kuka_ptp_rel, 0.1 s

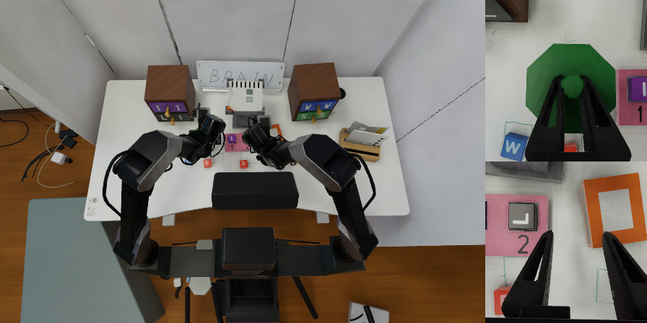R joints 44 125 -63 -9 -30 31, 378 -75 76, 64 0 -77, 4 -100 4, 46. L joints -34 122 -59 -12 28 -25, 405 135 91, 65 5 -76, 2 -100 -6, 18. Camera -10 8 983, 32 0 -95, -2 -100 0

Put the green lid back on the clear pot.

R: PTP_REL {A1 0.00, A2 0.00, A3 0.00, A4 0.00, A5 0.06, A6 0.00}
R: GRIP(46.5)
L: PTP_REL {A1 -0.39, A2 0.14, A3 0.20, A4 0.02, A5 0.55, A6 -0.38}
L: GRIP(0.0)
